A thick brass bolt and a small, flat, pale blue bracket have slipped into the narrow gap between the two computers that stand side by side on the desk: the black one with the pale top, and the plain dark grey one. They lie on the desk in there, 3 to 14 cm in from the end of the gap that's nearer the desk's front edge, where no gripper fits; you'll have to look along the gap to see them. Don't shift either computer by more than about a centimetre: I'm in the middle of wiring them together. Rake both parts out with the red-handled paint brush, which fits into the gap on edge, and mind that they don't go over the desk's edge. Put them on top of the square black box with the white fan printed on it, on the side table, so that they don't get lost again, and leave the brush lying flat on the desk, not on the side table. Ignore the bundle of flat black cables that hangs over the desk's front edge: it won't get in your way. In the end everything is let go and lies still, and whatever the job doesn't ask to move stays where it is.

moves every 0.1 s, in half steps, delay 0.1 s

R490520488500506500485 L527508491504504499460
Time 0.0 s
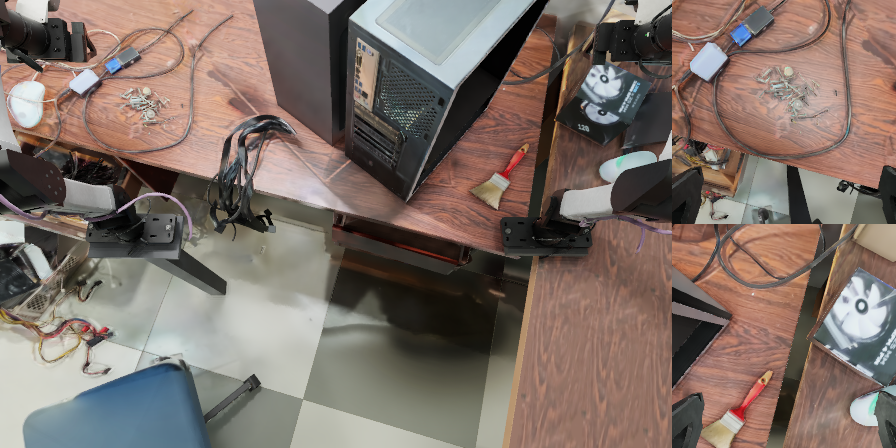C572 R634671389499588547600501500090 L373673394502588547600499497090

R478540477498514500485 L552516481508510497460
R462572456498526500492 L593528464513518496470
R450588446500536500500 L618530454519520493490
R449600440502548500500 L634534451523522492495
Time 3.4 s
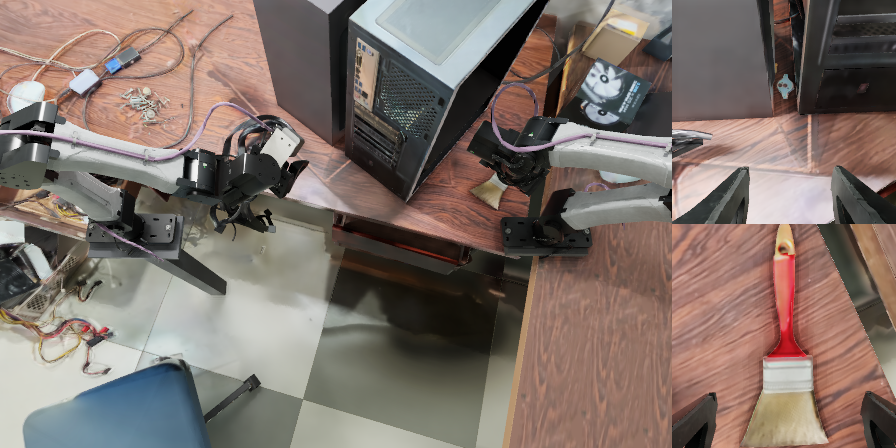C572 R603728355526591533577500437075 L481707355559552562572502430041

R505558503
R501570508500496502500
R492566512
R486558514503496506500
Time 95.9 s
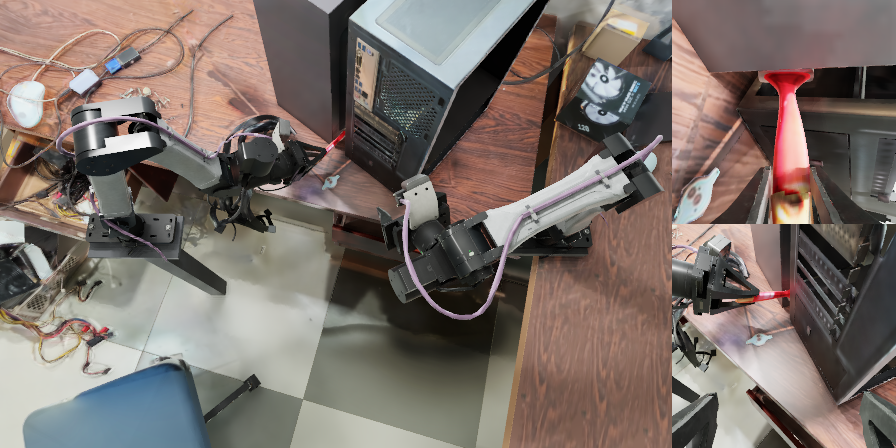C572 R532690324462551577589499545074 L493726365580537547540408505019

L485498484
L485498484
L485498484
L486498486
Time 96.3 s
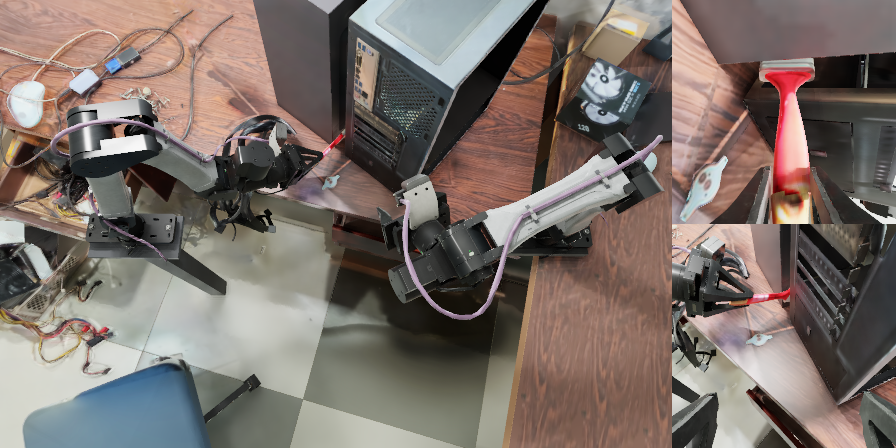C572 R532690324462551577589499545074 L492726363580538547541409504019

L490496491
L493496495
L493496497
L495496497
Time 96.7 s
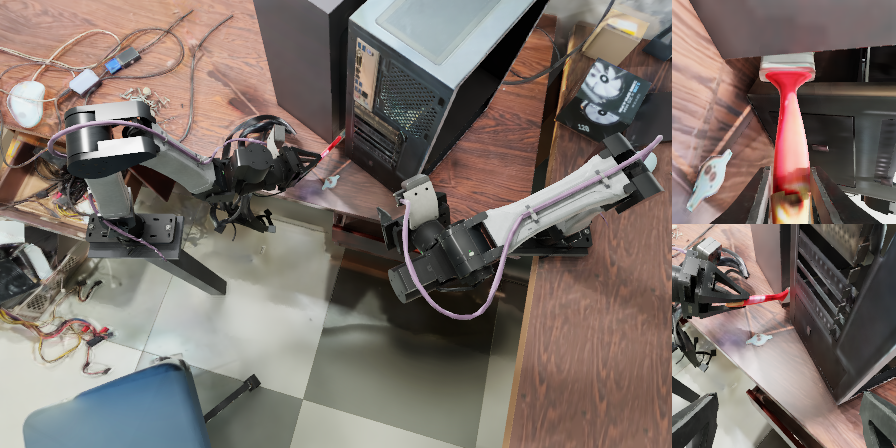C572 R532690324462551577589499545074 L491727362580538547541409504019

L495496497
L495496497
hold
hold
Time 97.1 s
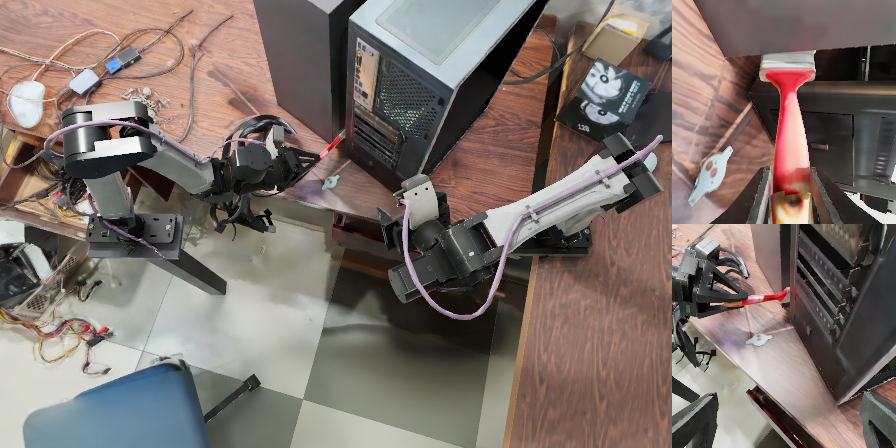C572 R532690324462551577589499545074 L490726362580538547541409506019

hold
hold
hold
L495502497496500503490
L490504491493498507490
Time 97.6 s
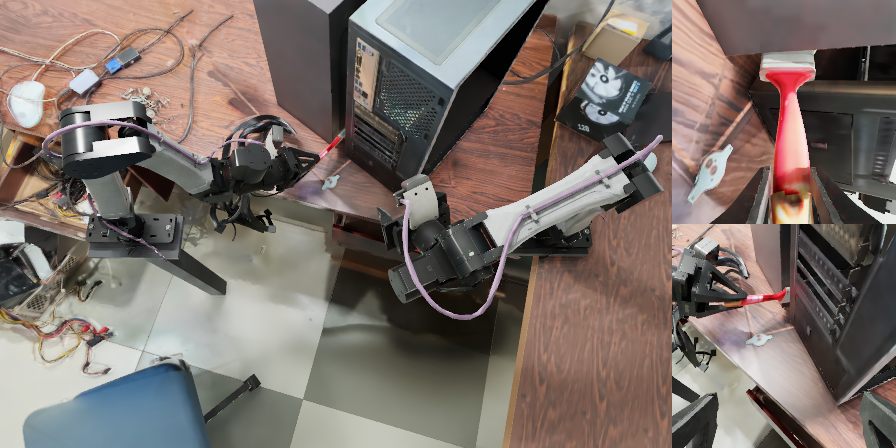C572 R532690324462551577589499545074 L490726361580538547540409506019

L488500488489498508490
L486498486488498510490
L486498486488498510490
L486498486489498510490
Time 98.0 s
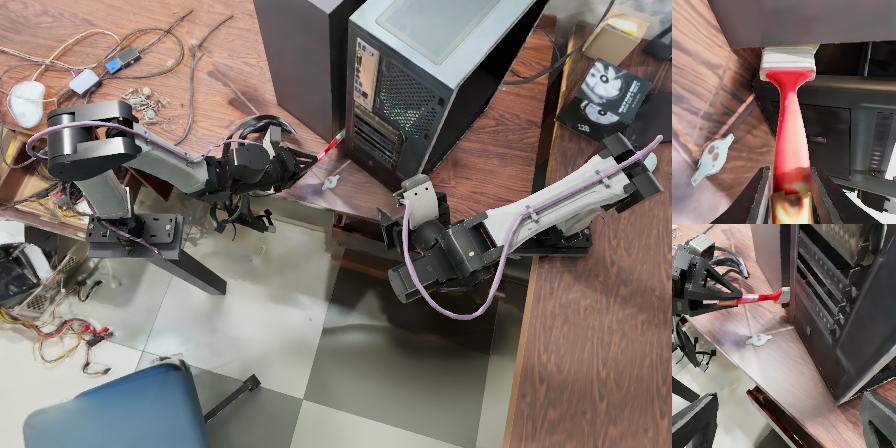C572 R532690324462551577589499545074 L488724359578543545543410511019

L487496486491498508490
L489494486493498505490
L492496491495498505490
L497500496
